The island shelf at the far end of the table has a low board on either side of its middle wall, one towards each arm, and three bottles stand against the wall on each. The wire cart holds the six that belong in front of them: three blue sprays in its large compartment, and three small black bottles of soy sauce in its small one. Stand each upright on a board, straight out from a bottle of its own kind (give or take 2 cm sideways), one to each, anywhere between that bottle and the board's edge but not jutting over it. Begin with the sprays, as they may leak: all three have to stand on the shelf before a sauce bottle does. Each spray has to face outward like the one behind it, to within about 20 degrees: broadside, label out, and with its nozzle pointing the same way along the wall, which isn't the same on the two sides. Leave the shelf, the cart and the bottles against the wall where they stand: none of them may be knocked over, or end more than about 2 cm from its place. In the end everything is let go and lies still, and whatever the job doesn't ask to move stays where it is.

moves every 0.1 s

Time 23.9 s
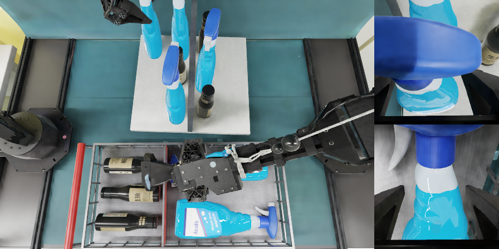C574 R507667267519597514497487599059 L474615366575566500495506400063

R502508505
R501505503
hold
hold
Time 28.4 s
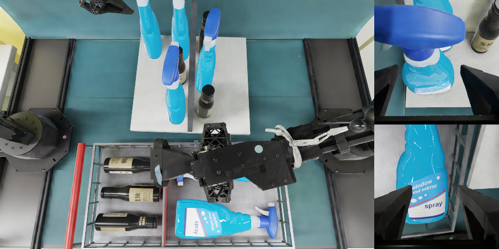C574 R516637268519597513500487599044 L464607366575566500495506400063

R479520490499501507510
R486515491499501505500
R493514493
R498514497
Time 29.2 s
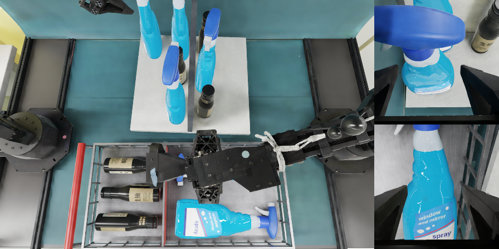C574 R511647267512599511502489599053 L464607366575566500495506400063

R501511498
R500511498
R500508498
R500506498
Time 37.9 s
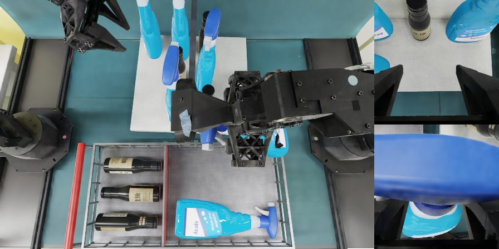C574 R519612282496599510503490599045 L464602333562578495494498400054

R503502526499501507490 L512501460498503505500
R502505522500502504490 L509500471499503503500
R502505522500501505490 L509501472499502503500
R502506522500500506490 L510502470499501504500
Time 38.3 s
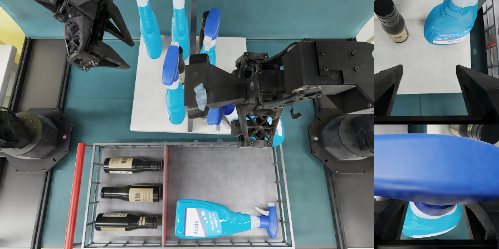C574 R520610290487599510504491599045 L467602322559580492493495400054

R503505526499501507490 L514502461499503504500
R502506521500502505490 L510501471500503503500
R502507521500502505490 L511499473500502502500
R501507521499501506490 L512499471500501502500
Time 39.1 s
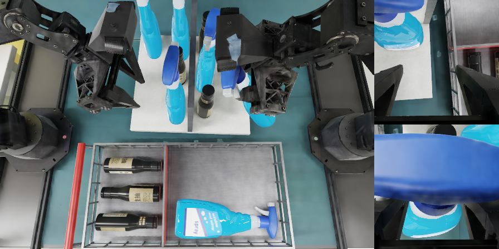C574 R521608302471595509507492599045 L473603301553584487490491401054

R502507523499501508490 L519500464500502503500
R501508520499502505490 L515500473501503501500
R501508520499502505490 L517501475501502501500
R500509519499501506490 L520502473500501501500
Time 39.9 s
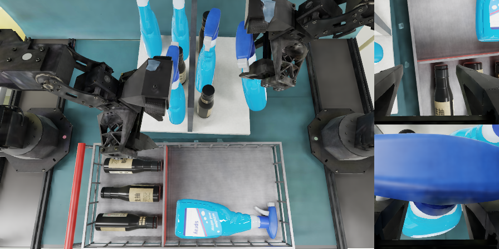C574 R523605315454588510510494599045 L484606280546587484488488401054

R501508522499502509490 L528508468500501502500
R500509519499503506490 L520504476
R500509518499503506490 L521506478500501500500
R500511518499502506490 L525510478500500501500
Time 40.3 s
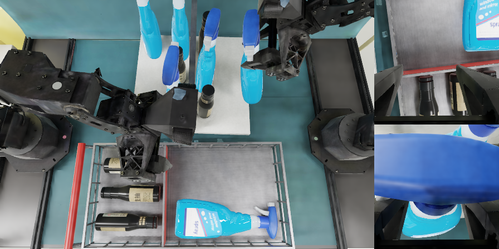C574 R524605321447584511512494599045 L490608272543588483488486402054

R500510521499503508490 L529513473500500501500
R500510518499503506490 L521507479
R500511518499503506490 L521507479500501500500
R500512517499503507490 L526510479500500501500
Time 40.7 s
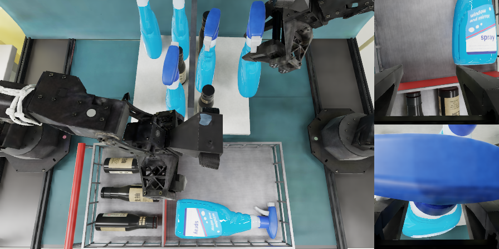C574 R525605326439578513513494599045 L499614264540590482490485402054

R500513521499504509490 L529515473500500501500
R499512518499504506490 L520509479
R499514516499504506490 L521508480500501499500
R498517516499504507490 L525511479499500500500
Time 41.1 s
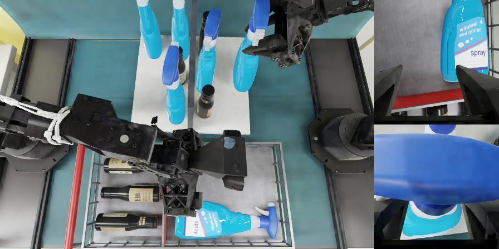C574 R525606331433573515515493599045 L506620257538591481490484402054

R499520519499504508490 L529515474
R499516516498505505490 L520509480
R498518512497505503490 L519510479500501499500
R497521509498503503490 L524510478499500499500
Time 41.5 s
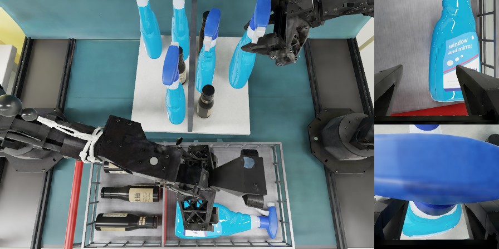C574 R525608335429568517518494598045 L513626250536591480491482402054

R497525509498503503490 L527516475
R498522509497504501490 L519508481
R497521508497504500490 L518509481500501499500
R496523506497502499490 L522513480
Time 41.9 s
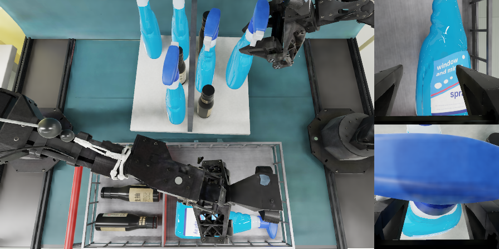C574 R525611336427566518518493598045 L520633243535591479492481402054

R497525506497502499490 L522516479500500499500
R497523505496503498490 L517511482
R498520506496503498490 L513507485
R498519506497503498490 L512506489500500498500
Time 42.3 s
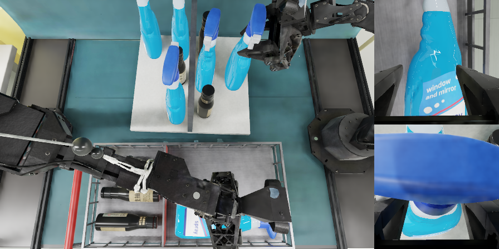C574 R524614336427566518518493598045 L525640238533592479493480402054

R498519505497503499490 L511505492
R497518506497503499490 L510502492
R498518505497502499490 L509501492500501497500
R498517504497502498490 L508498493500501497500
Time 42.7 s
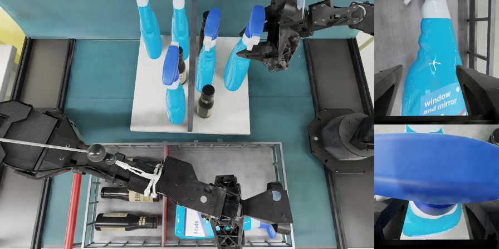C574 R524615336427566518518493598045 L527644237533592479494480402054

R498517505497503498490 L507497493500501496500
R499518505497503498490 L506497492500501497500
R499518505497503498490 L507497493500501497500
R498517504497502498490 L506497494500501497500
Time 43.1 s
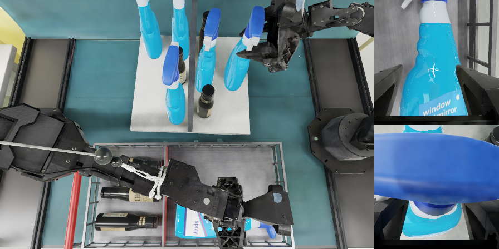C574 R524615336427566519519493598045 L529647236533592479494480402054

R498516504496502499490 L504494495500501497500
R498515504496503499490 L504491495500500497500
R499516504496503498490 L503491495500501497500
R498515505497503498490 L503491496501501497500
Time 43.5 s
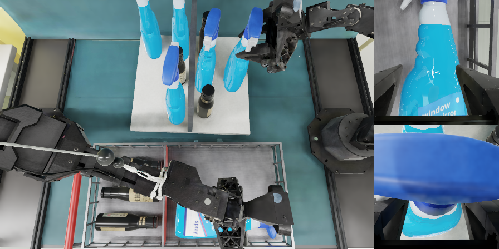C574 R524617336427566518519494598045 L529648236533592479494480402054

R499512503498502499490 L502491496501501497500
R500506502 L503489495500501497500
R500504501 L503490498
R501504501 L502494499
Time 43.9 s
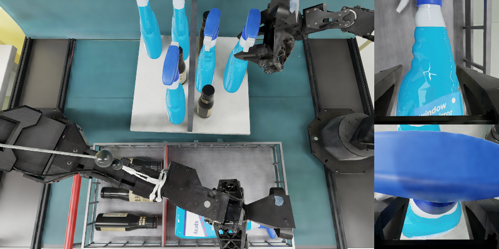C574 R524618337428566519521495598045 L529647235534592479493480402054

R500504500 L501495499
R501504500 L501496500
R501504499 L500497500
R501504499 L500496500
R501503500 L500497500
R501503499 L500497500
R501503500 L500497500
R501503500 L499498500
R501502499 L499498499
R501502499
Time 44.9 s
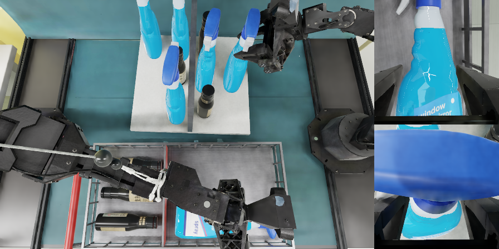C574 R523618337427566519521495598045 L530646235535591479493480402054

hold
hold
hold
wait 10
R500500500500499499520 L504509498499500500500
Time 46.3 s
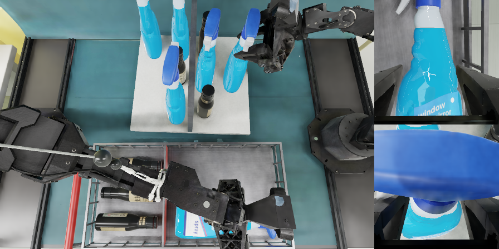C574 R524619337428566519521495598046 L530646235535591478493480402054

R500500500500499499520 L507517496498500499500
R500501500500500500516 L510523495
R498494501 L509532495
R498493501 L508531496
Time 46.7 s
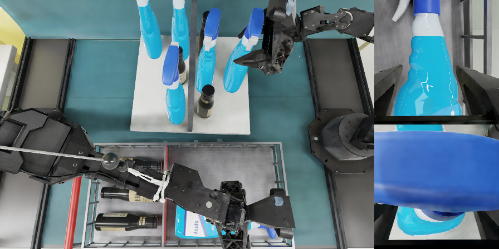C574 R524621337429568518521496598063 L532649234537590477493478403054

R498494500 L508525496
R498494500 L507521496
R499495500 L506518495
R499496500 L505518496
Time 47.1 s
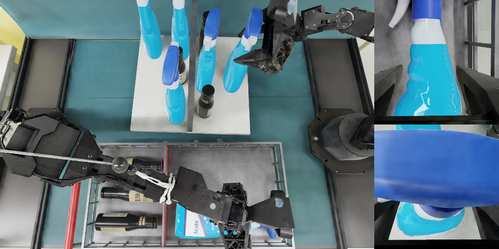C574 R524620337428567519521496598063 L534655233537590477493478403054

R499497501 L505517496
R499498501 L506516497
R499498501 L505518497
L503515497
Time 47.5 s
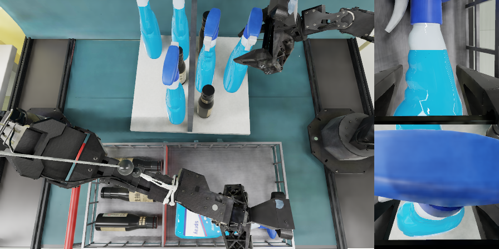C574 R524620337428567519521496598063 L535657232537590477493478403054

L502512497
L502510498
L502509499
R499498501 L502510500
L502509499
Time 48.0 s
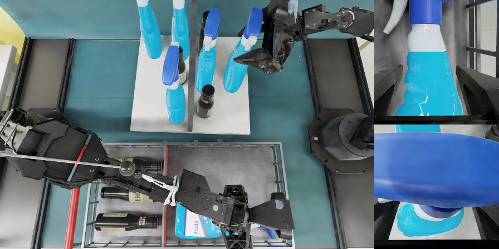C574 R524620337428567519521496598063 L535658232537590477493478403054

L501508499
L500504500
hold
hold
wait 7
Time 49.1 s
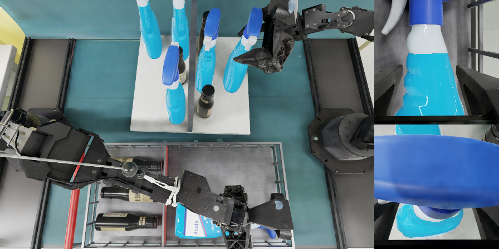C574 R524619338428567519521495598063 L535660231536590477493478403054

L500500500500500501460
L500500500500500500460
L500500501500500500460
L500501501500500500460
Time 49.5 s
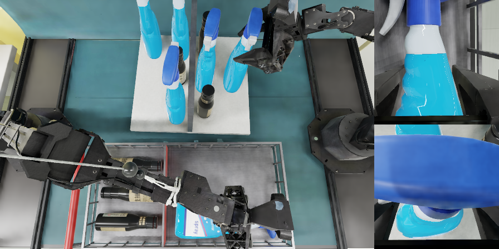C574 R524619338428567519521495598063 L535660231536590477492478403046

L500500501500500500460
hold
L500500502
hold
L500500502
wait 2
R508493497 L498489502
R515487495 L497478503
R525478493 L495459505
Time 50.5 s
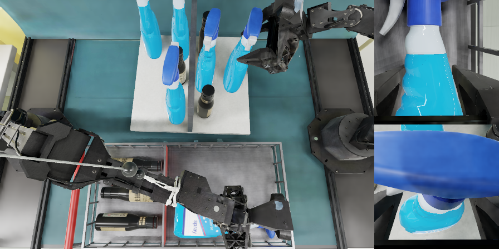C574 R526617336428567518520495598063 L534659231534591478493479403046

R531473493 L493441504
R523481495 L493430504499499497490
R512492498 L492429503498499495490
R504499500 L492432501498499495490
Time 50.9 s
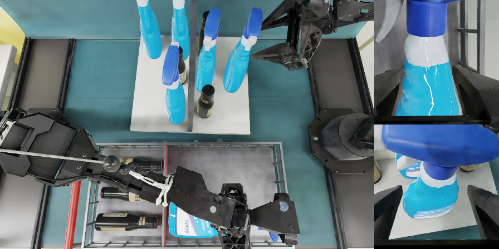C574 R533611334428567518520495598063 L531648233532592478492480402046

R502500501 L487437501498499495490
L481443501498499496490
L479444500498499496490
L473449499499500497490
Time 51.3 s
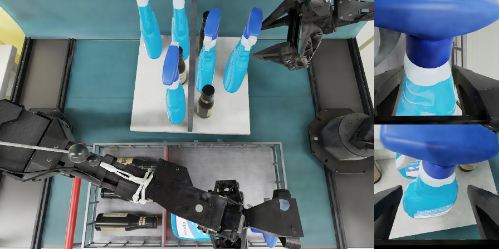C574 R533611335428567519521495598063 L525632234533592478493479402045

L468454499
L467457498499500497490
L470455498498500497490
L474453499498500497490
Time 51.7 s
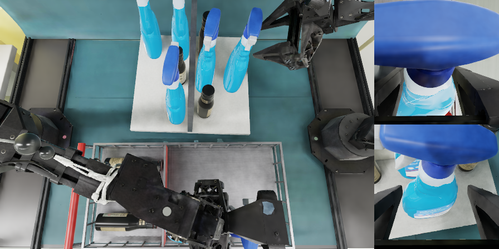C574 R533611335428567519521495598063 L516623234533592478492480402044

L479457500498499497490
L482468498
L486471495
L489473493
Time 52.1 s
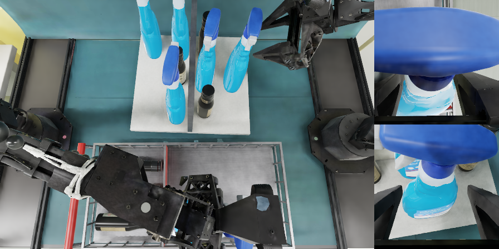C574 R533611335428567519521495598063 L512614236535591479493480402045

L491473493
L495471493
L499473495498500498490
L501474498498499497490
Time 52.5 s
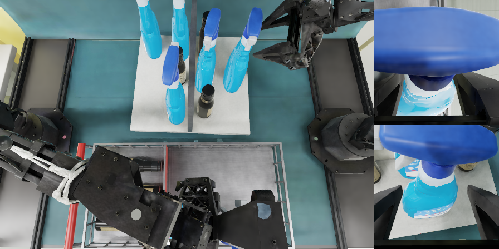C574 R533611335428567519521495598063 L510609234534592478492480402045

L500477498498499497490
L501480498498499498490
L501480498
L501484497
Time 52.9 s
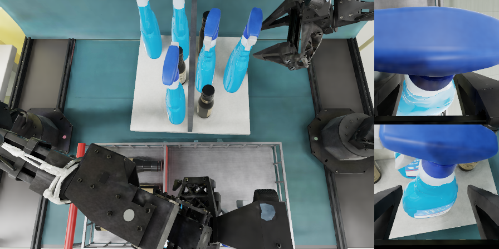C574 R533611335428567519521495598063 L510605234534591478492479402045

L502490498
L502493498
L502493498
L502493498
L501493498
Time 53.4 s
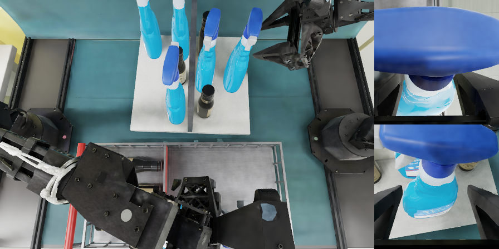C574 R533611335428567519521495598063 L510604234535591478493479403045

L502495498
L501496499
hold
hold
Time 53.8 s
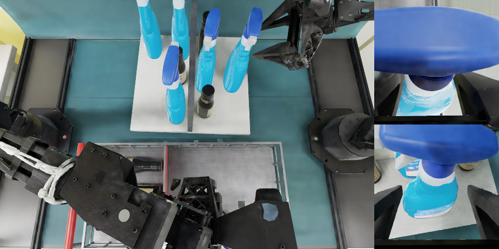C574 R533611335428567519521495598063 L510603234536591477493478403045

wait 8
L496491508500501499490
L492483518501502497490
L486481529501503496490
L482480541500502494490
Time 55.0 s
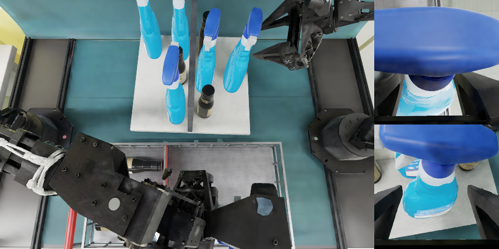C574 R533611335428567519521495598063 L507601238536590476488479403045

L482481547499501493490
L486487534499500495490
R505499489499499497500 L485491532500500495490
R510499479498499495500 L481494532500502495490
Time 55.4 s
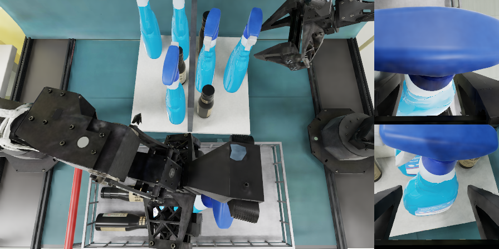C574 R534611334429568519522496598063 L504597249540588476487479403045

R514498471498498493500 L478492536500502494490
R511500477499498494500 L484492532500501495490
R503502474498497493500 L484496534500500495490
R496503469497496492500 L480499534500501494490
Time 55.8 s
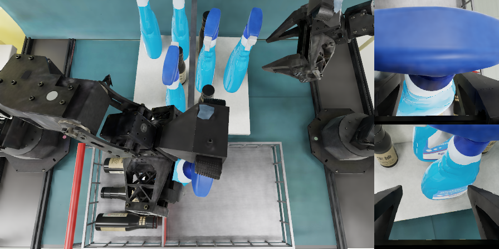C574 R538611326433573516521498598063 L498596259544586475482481404045

R492501461497494491500 L477499537500501493490
R492497471499495494500 L483499530500500495490
R487496475499496495500 L483502530500499496490
R481496475499497494500 L480504531500501495490
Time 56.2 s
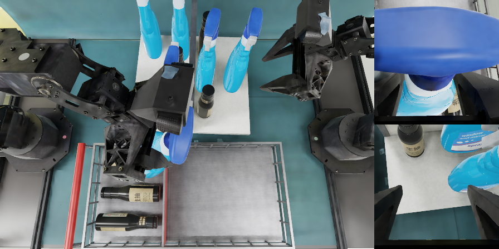C574 R535613313440580509517501599063 L490595271550582474478483404045

R477496469499495493500 L477503536500501493490
R482496475500495495500 L483503530500499495490
R481497478500496496500 L484505529500498495490
R477498477499498495500 L481508530501500494490
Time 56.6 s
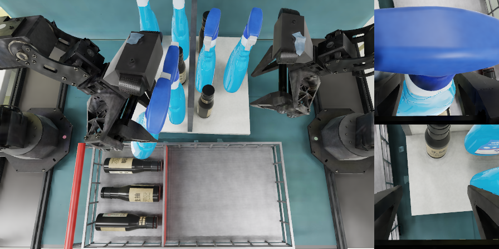C574 R528613303446584504513503599063 L484595282556579474476486404045

R473499471499497495500 L479509535500499494490
R479498478500497496500 L484508529500498495490
R478499479501497497500 L486512529500498495490
R475501478501498496500 L486516529500499494490
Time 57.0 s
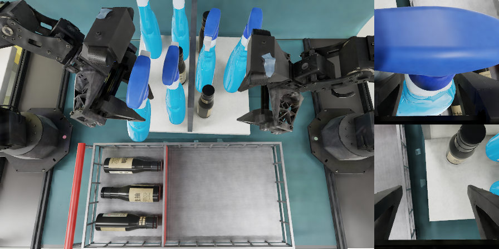C574 R521615294451587502511504599063 L478596292562574475474490404045

R471502473500497495500 L485517536500498494490
R478500479500498497500 L489515530500497496490
R478500479501498497500 L490519527500497496490
R474501478501499497500 L491524526500498494490
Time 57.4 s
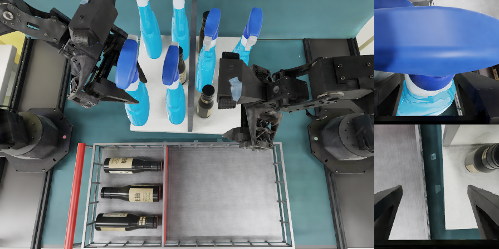C574 R513618286457590500510505599063 L474600302568570477474494404045

R469503472500498496500 L490529531500497494490
R478500480 L493522524499496496490
R478500481501499498500 L496522514498497498490
R474502479501499498500 L500525505
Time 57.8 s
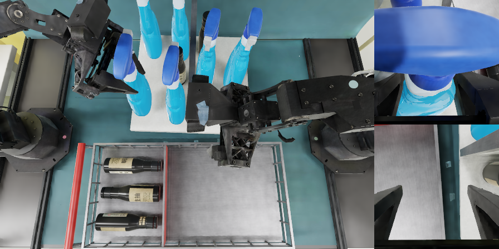C574 R505621278462592499510505599063 L472607309572566480475498403045

R469504475501498497500 L500530505497499499490
R478500480 L500525507497498500490
R478500483501499499500 L500522505497498501490
R474502481501500498500 L501523503497499502490
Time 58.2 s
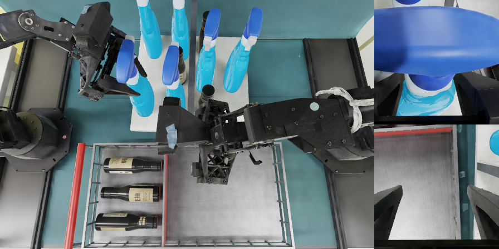C574 R497625271466594499509505599063 L472612311574565480475499403045

R468504477501500498500 L501526501497499502490
R478500482 L501521501496499502490
R478499482501498500500 L500516500496499502490
R473501482501499500500 L499511500497499502490
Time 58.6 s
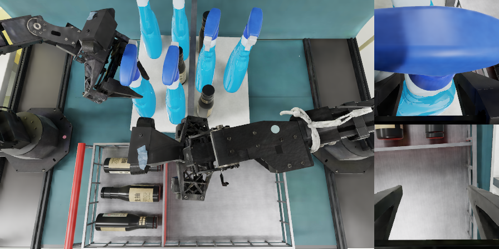C574 R490628265470595499509504600063 L472615311574565480475498403045

R469504478501499499500 L499511501497499502490
R479500483 L499510501497499502490
R479500482 L499511500497499503490
R475502482501500500500 L499508500
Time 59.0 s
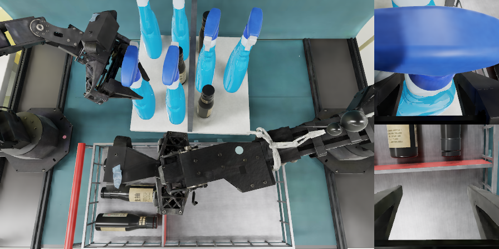C574 R480634258473596499508503600063 L472616311573565479475497403045

R471505477 L499505501
R480500483 L499504501
R481503484500499501500 L499504500
R478505484 L499503499
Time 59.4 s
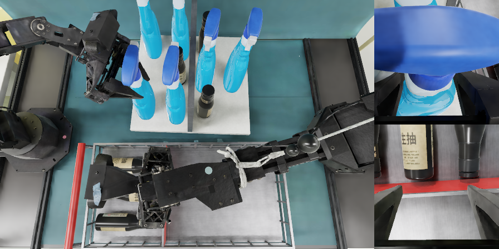C574 R473639253476597499508503600063 L472616311573565479476496403045

R477508483 L499503499
R482502485 L499503499
R487501488 L499503500
R489500493 L499503499
